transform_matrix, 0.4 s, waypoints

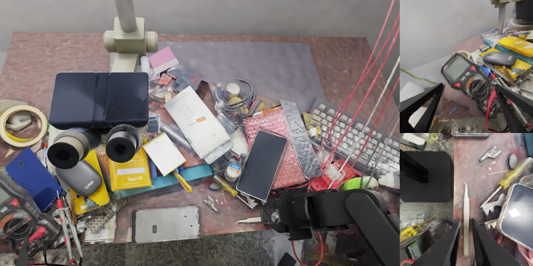R 376 -318 14, 0 43 -90, 100 -1 0, 22. L 378 236 124, 94 1 -33, -11 -94 -33, 99. Camera 353 -79 634, 38 -13 -91, -9 -99 11
right matrix: 0.006 1.000 0.002 0.376 0.903 -0.006 0.430 -0.318 0.430 -0.001 -0.903 0.014; gripper: 0.022
left matrix: 0.311 -0.107 0.944 0.378 -0.346 -0.938 0.007 0.236 0.885 -0.329 -0.329 0.124; gripper: 0.099

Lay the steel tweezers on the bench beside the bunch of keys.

right matrix: 0.007 1.000 0.001 0.376 0.899 -0.007 0.439 -0.318 0.439 -0.002 -0.899 0.035; gripper: 0.025
